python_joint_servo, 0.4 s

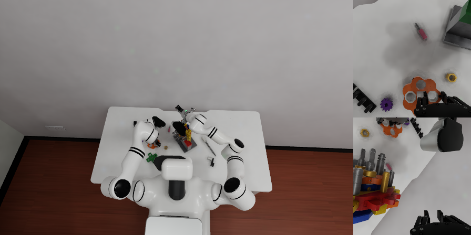R joints 63 104 68 77 32 -64 103, 543 15 262, 65 33 -69, 42 59 69, 23. L joints -101 -109 73 -54 -52 -38 55, 391 165 51, 6 -4 -100, -59 -81 0, 35. Camera -157 -18 1373, 50 3 -87, 4 -100 -2
right.servo_j([1.099, 1.816, 1.182, 1.348, 0.551, -1.112, 1.802])
right.gripper.move(0.023)
left.servo_j([-1.771, -1.898, 1.266, -0.935, -0.900, -0.667, 0.964])
left.gripper.move(0.035)

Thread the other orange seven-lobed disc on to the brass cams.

left.servo_j([-1.761, -1.770, 1.137, -1.081, -0.996, -0.583, 1.136])
left.gripper.move(0.000)
